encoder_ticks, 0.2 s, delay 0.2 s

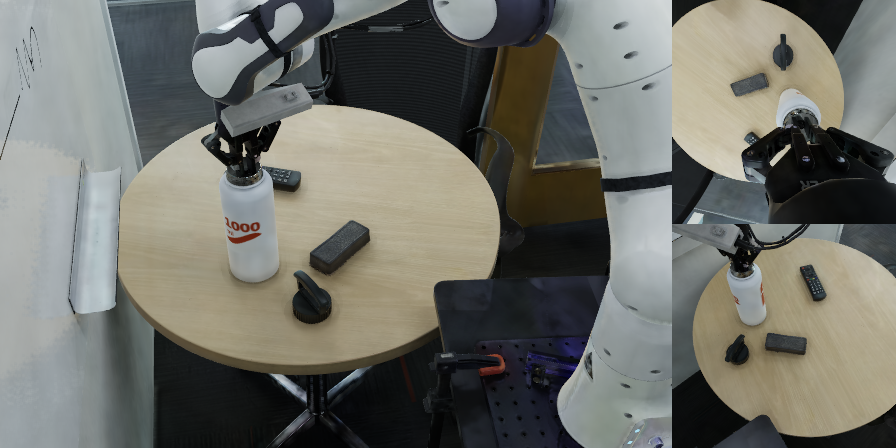R joints -34 29 -7 -102 3 132 16, 430 494 225, 0 -1 -100, -49 87 0, 17. Camera -588 398 1010, 74 -4 -67, -6 -100 -1
1656,2382,1964,882,2084,3550,2235,17

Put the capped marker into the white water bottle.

1656,2384,1964,889,2086,3545,2228,0
